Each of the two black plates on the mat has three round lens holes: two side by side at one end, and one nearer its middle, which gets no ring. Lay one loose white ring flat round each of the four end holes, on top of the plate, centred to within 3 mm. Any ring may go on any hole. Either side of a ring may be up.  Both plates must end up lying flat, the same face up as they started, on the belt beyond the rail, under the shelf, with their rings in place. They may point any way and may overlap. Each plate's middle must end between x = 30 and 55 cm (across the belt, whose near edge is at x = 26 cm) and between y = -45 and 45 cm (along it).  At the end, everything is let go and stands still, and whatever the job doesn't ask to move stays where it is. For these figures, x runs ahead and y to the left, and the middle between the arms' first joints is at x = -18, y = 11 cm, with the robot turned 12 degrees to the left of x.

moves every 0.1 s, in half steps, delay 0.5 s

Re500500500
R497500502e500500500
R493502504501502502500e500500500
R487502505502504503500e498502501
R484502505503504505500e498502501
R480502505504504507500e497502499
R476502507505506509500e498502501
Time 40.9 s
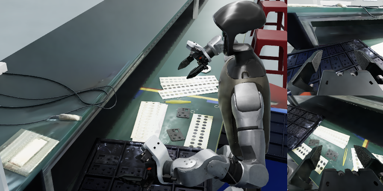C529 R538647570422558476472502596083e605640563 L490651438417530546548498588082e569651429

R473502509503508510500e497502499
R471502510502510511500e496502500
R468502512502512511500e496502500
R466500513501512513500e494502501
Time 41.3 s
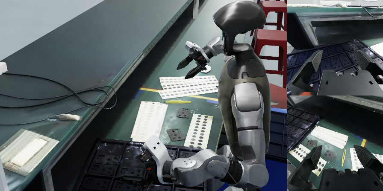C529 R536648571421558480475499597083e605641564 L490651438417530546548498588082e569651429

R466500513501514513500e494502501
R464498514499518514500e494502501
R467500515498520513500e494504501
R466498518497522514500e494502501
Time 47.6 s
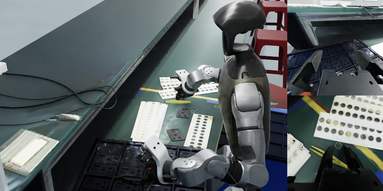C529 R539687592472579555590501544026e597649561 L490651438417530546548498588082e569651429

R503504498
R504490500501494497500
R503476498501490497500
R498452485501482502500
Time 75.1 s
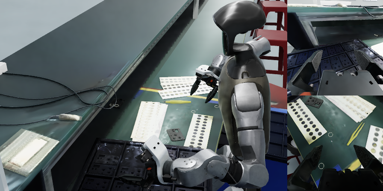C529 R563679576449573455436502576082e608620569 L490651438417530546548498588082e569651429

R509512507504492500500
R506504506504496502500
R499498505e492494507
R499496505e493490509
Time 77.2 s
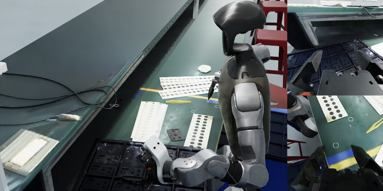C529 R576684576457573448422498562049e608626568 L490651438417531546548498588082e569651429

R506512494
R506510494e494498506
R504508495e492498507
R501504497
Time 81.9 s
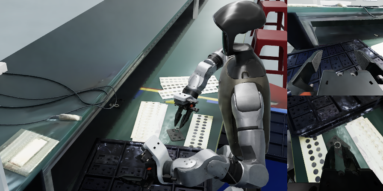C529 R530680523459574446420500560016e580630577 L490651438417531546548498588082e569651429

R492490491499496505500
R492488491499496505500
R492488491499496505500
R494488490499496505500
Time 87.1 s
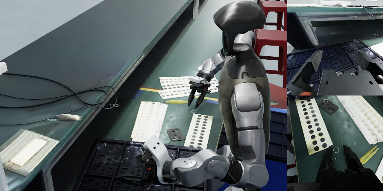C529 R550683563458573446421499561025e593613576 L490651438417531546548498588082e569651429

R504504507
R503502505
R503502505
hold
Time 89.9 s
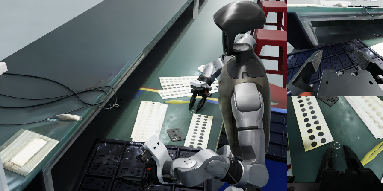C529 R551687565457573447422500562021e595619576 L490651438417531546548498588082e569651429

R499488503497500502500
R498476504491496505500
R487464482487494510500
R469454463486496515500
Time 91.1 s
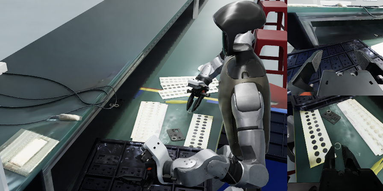C529 R543681551452565441422500563016e593616577 L490651438417531546548498588082e569651429

R501512420509510483500
R511514433506506483500
R515516463506504487500
R511512475502502492500
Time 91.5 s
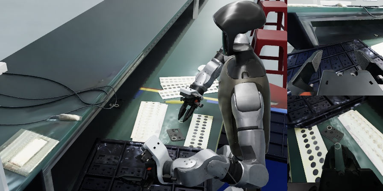C529 R533680532448568448428497569016e588622577 L490651438417531546548498588082e569651429

R507506491
R501498490
R499494494
R497492495
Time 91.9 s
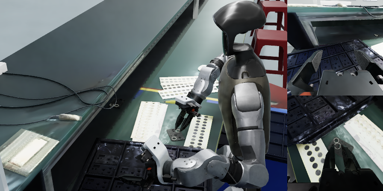C529 R532682520450573454432499574016e582634575 L490651438417531546548498588082e569651429

R496490493
R496490493
R496492493
R497494495
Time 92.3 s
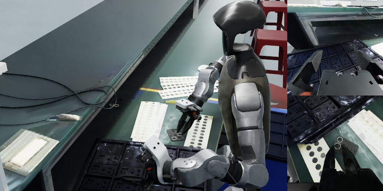C529 R533684520451575456433500574016e581637574 L490651438417531546548498588082e569651429

R498496497
hold
hold
hold
hold
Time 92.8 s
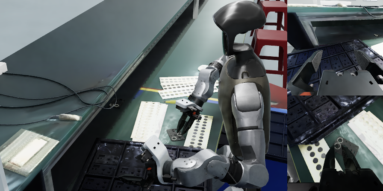C529 R533683519451575455432500574016e581637574 L490651438417531546548498588082e569651429

R500508500
R500516500
R503520501
R504520502
R504516502
R504512502
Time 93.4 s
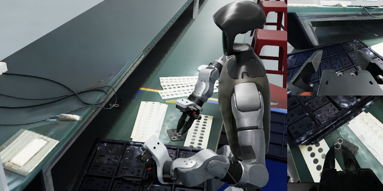C529 R533683519451574454432501574016e581638574 L490651438417531546548498588082e569651429

R504510502
R505506501
R504506500
R505504501
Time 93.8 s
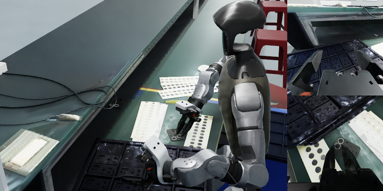C529 R532685519450574454433500574016e581638573 L490651438417531546548498588082e569651429

R504504500
R504504502
hold
hold
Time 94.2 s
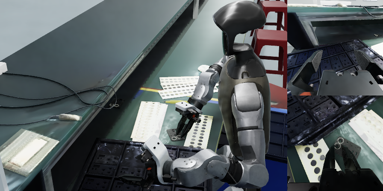C529 R532686519450574454433501574016e582639573 L490651438417531546548498588082e569651429

hold
hold
R500496500500500500540
R500490500500500500540
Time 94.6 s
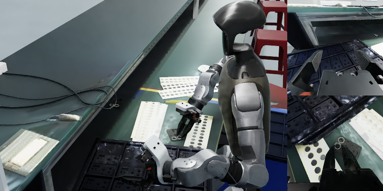C529 R533686519451574454433501574016e582639573 L490651438417531546548498588082e569651429

R500488500500494500531
R499486498498488501512
R497482499498476501500
R495478499497466502500
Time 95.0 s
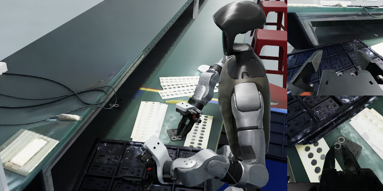C529 R533686519451574454433501574029e582638573 L490651438417531546548498588082e569651429

R490476506495456503500
R487476513495450503500
R484480521495446503500
R484486524496444505500
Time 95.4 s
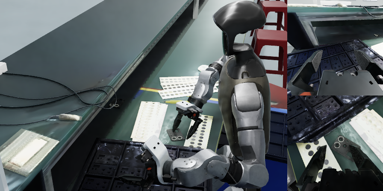C529 R534684519455575451427501569060e580636575 L490651438417531546548498588082e569651429

R485494525495444503500
R482498529496444505500
R484504528497446502500
R486508527498448504500
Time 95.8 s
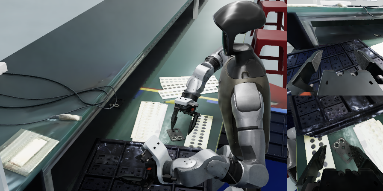C529 R532681521471573438411503545060e577630577 L490651438417531546548498588082e569651429

R488512523498454504500
R491514520498460504500
R492512514499468503500
R492508510499474503500
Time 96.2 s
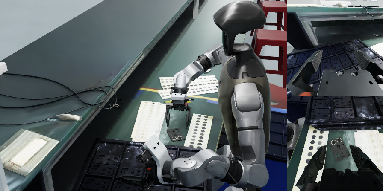C529 R530680525493570429401502512060e572631576 L490651438417531546548498588082e569651429

R491504505499484503500
R490500503499490503500
R489496502
R488494500
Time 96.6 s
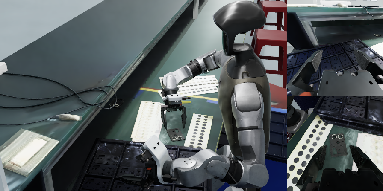C529 R530683527512569429401501485060e566635574 L490651438417531546548498588082e569651429

R488492500
R487492498
R487492498
R490492499
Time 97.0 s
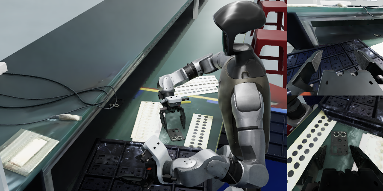C529 R530685528518569430403502476060e564637572 L490651438417531546548498588082e569651429

R493494500
R495494499
R496496498
hold
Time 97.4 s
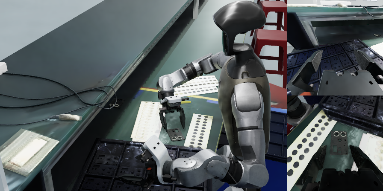C529 R530685528518570430403501476060e563637572 L490651438417531546548498588082e569651429

hold
hold
R500508500
R501516502
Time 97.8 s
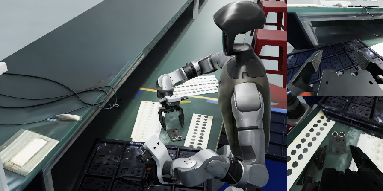C529 R529684528517569430403500476060e563637572 L490651438417531546548498588082e569651429

R501520502
R503520505
R505516504
R504514502
R504512502
R504508502
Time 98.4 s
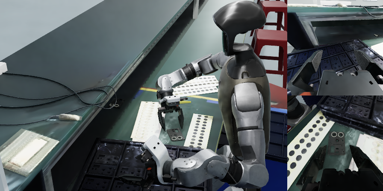C529 R529685528517569429403500477060e563638571 L490651438417531546548498588082e569651429

R504506502
R505506501
R505506501
R505504501
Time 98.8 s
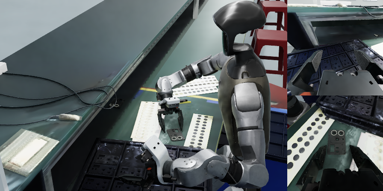C529 R528687528517569429403500477060e562639571 L490651438417531546548498588082e569651429

R503502501
hold
hold
hold
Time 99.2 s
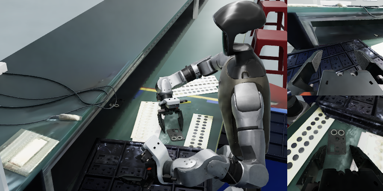C529 R529687528517569430403500477060e562639571 L490651438417531546548498588082e569651429

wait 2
R501502502500500500495
R501502502500500500495
R501502502500502500490
R498502501500502500490
R496502500500504500490
R496502500501504502490
R495500499500504500495
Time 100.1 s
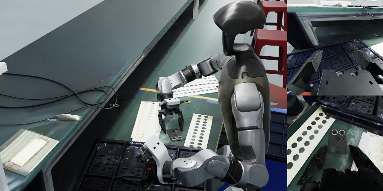C529 R529687528518569430403500476056e562639571 L490651438417531546548498588082e569651429

R495500499500504500495
R495500499500504500495
R496502500501502502505
R496502500
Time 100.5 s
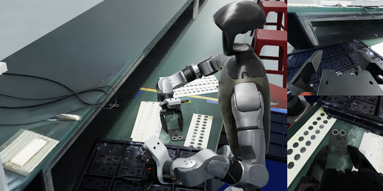C529 R530687528518569430403501475050e563639571 L490651438417531546548498588082e569651429

R495500499
R495500499
R495500499
R495500499
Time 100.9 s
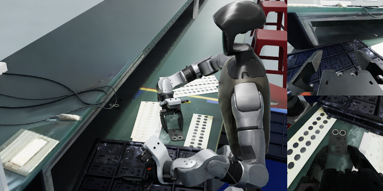C529 R530687528518569430403501476050e563639571 L490651438417531546548498588082e569651429

R495500499
R495494499500506500500
R495488499500510500500
R490476503500520500500
R486462504498528501500
R457458509497546502500
R428462520495562503500
R409474531497574502500
R404484538497576502500
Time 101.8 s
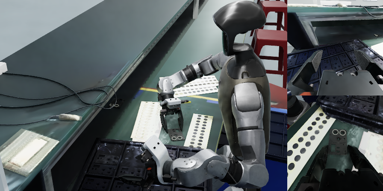C529 R529687529514570430402502481050e564637572 L490651438417531546548498588082e569651429

R403490541498578501500
R402492542498578501500
R402492542498578501500
R398488544499578503500
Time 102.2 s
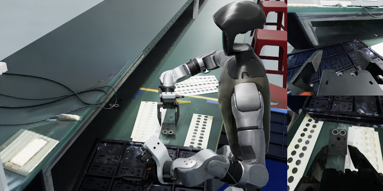C529 R520682532490570429401501515050e567634574 L490651438417531546548498588082e569651429

R400490543499578503500
R402490547499578503500
R402490547499578503500
R405490547498578501500
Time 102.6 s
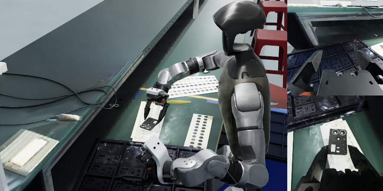C529 R504682539460570441418501558050e565636573 L490651438417531546548498588082e569651429

R408492545498576501500
R413492549500574500500
R430494542501560502500
R445498533501546502500
